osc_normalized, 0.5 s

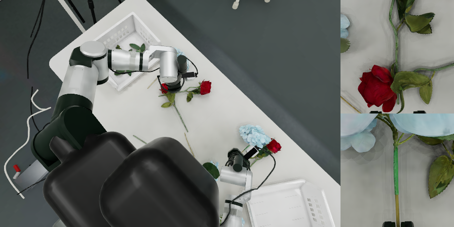R 387 -255 49, 49 -3 -87, -5 -100 1, 3. L 384 234 157, 9 -7 -99, -55 -83 1, 24. Camera 153 20 1056, 13 13 -98, 72 -69 0

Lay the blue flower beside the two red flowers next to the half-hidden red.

[0.000, -0.001, -0.045, 0.000, 0.000, 0.000, 1.00, 0.000, 0.000, 0.000, 0.000, 0.000, 0.000, 0.45]
